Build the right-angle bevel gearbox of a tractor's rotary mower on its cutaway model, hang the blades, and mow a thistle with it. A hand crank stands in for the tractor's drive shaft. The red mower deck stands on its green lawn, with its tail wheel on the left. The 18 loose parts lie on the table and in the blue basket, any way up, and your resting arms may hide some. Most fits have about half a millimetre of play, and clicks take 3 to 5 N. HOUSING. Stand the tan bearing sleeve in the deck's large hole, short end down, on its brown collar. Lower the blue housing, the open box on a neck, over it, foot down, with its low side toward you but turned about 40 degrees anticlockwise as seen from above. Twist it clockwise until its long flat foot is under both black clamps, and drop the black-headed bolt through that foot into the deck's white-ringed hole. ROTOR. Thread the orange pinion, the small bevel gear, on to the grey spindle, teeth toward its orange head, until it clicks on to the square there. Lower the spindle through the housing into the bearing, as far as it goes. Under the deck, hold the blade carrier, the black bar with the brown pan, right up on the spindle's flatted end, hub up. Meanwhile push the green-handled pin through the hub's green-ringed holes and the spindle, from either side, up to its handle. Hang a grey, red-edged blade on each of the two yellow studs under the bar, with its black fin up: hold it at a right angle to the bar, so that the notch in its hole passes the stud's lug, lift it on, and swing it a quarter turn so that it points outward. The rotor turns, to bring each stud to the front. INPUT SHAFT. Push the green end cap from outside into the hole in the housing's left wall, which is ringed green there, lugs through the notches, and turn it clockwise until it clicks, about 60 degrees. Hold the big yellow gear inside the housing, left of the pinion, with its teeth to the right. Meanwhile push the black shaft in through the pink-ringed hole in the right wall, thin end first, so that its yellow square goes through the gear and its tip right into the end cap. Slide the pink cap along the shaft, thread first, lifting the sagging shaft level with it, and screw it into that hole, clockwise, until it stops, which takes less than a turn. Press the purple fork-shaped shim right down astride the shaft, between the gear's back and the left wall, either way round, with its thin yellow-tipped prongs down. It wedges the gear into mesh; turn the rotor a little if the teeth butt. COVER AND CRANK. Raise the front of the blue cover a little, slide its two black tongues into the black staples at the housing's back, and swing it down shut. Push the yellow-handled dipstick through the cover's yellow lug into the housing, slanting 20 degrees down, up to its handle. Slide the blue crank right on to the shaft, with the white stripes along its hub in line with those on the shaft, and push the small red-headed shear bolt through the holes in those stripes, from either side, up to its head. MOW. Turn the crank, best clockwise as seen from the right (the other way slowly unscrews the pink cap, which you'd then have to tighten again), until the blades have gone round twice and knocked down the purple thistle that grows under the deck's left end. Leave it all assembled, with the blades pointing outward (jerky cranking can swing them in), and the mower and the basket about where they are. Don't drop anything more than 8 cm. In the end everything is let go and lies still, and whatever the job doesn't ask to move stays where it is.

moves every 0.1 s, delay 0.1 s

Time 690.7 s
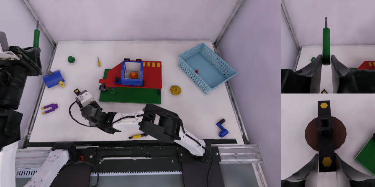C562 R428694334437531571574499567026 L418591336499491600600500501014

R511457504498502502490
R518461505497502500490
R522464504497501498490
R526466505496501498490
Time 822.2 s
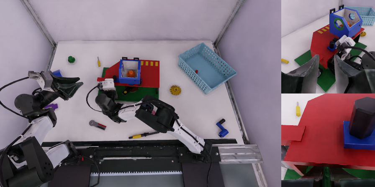C562 R458697367494509599600501506003 L434647341577488563564499423024

R498495501501500503498
R498495501501500503498
R498496499
R499496498
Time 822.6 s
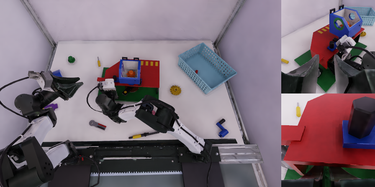C562 R458697367494509599600501506003 L434647341577488563564499423024

R500497496
R501497496
R502498495
R502500495
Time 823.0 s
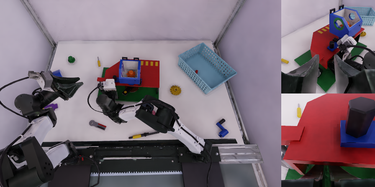C562 R459696366493508599600504506003 L434647341577488563564499423024

R502500496
R502501496
R502502497
R502502497
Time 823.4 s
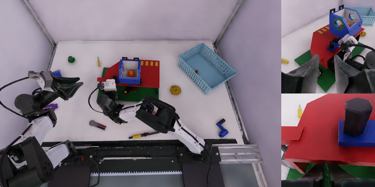C562 R459696366493508599600505507003 L434647341577488563564499423024

R502502497
R502502497
R502502497
R502502498
R502502498
R502504499
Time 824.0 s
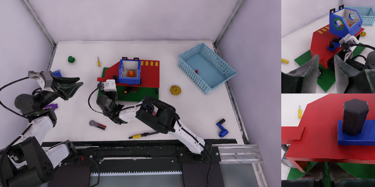C562 R459695365494507600600506506002 L434647341577488563564499423024

R501505501
R502511501498500495500
R505522501497500491500
R506523502496500490500
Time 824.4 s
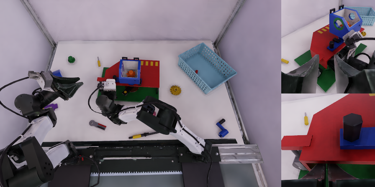C562 R457690364493504600599513506000 L434647341577488563564499423024

R505523502497500491500
R506522500497500491500
R506522498497500491500
R506521497497500492500
R506521495497500492500
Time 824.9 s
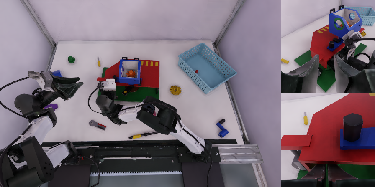C562 R457690364493504600599511507000 L434647341577488563564499423024

R506520494497500493500
R506520493497500493500
R506520493497500492500
R506520493497500493500
R506520493497500492500
R507520493497500492500
R507520493497500492500
R506518494497501493500
R504513497498501495500
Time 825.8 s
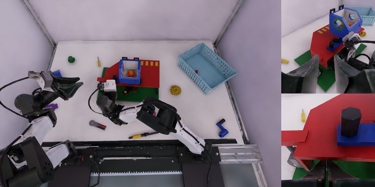C562 R459693363493506600600507506000 L434647341577488563564499423024

R502508498
R501506498
R500505498
R500505498
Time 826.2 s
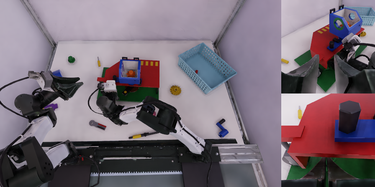C562 R460694363494507600600505505000 L434647341577488563564499423024

R499505498
R499505498
R499504499
R499502500
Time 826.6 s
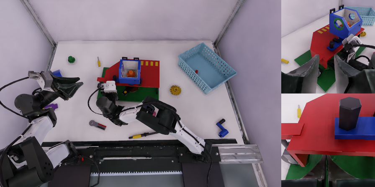C562 R460695363494507600600504505000 L434647341577488563564499423024

hold
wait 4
R501497491500500501520
R502495482499501501520
R504492474499501500518
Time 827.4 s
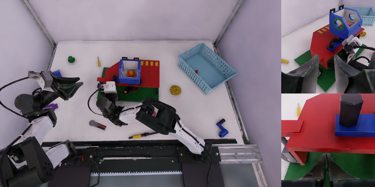C562 R460697362494508600600503505018 L434647341577488563564499423024

R504485472
R504476480500501503500
R504468486501501505500
R504466490501501505500
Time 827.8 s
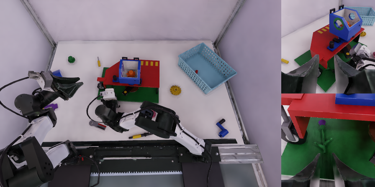C562 R461698354493510599600498507019 L434647341577488563564499423024

R504470490501501504500
R502475489500501503500
R501479492500501503500
R503480493500501503500
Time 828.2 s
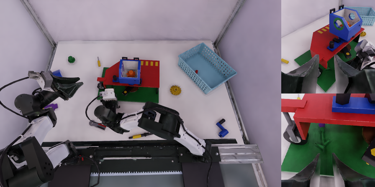C562 R461695351493511599600497507019 L434647341577488563564499423024

R504478493501501504500
R504477492501501504500
R502475492501501504500
R501476494501501505500
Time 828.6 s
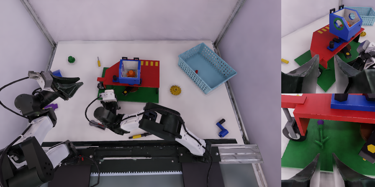C562 R462695349493511599600495507019 L434647341577488563564499423024

R501478497501501505500
R502480499501502505500
R502481499501502505500
R502481500501501505500
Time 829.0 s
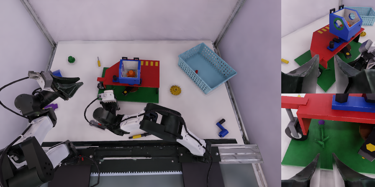C562 R462694348493511599600495507019 L434647341577488563564499423024

R501480500501501505500
R501481500501501505500
R500486500501501504500
R501496500
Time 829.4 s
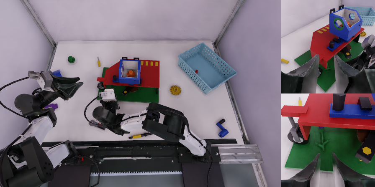C562 R462688348494510599600500506019 L434647341577488563564499423024

R501504500
R501506500
R500506499
R500506500
R500505500
R500505500
R500505500
R500505500
R500505500
R500505500
R500505500
R500505500
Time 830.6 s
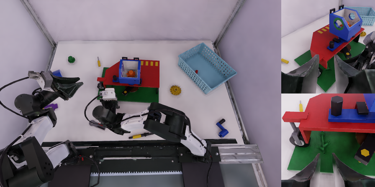C562 R462688348494510599600501506019 L434647341577488563564499423024

R500504500
hold
hold
hold
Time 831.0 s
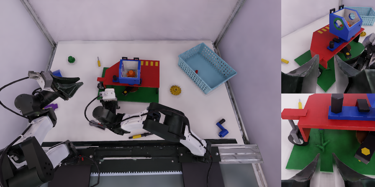C562 R462689348494510599600500506019 L434647341577488563564499423024

hold
R492499492499492499524
R485499484498484498524
R480500474497477498518
R474493467497473499500
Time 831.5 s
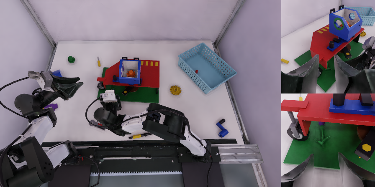C562 R462695345487514598599494514043 L434647341577488563564499423024

R472482464497472502500
R470474463498471505500
R473472463498471506500
R475475462498471505500
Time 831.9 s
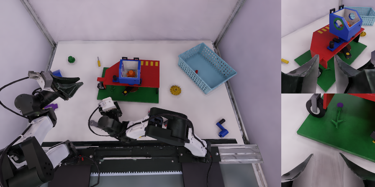C562 R458697334464521591592491539043 L434647341577488563564499423024

R478480462498471504500
R479481462497472505500
R481481462497472505500
R482480463497471506500
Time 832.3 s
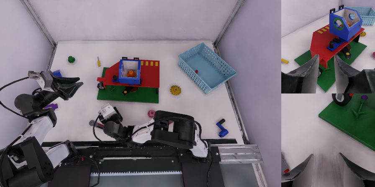C562 R456700323444528578579490560043 L434647341577488563564499423024

R484479467497471507500
R485479471498472507500
R485476480499479508500
R485475483500479509500
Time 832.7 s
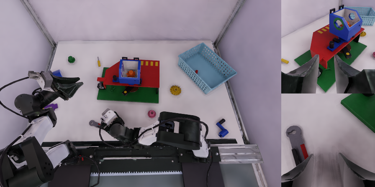C562 R456703313428534561563493578043 L434647341577488563564499423024

R486473485500480509500
R489473487500480509500
R489471492501486510500
R488469492502487511500
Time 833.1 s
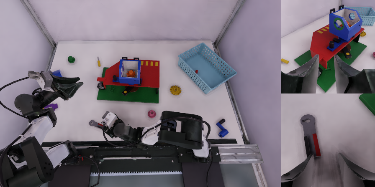C562 R456705309420536548550496586043 L434647341577488563564499423024

R489469492502487511500
R490470491502486510500
R491470492502486510500
R490468493502487510500
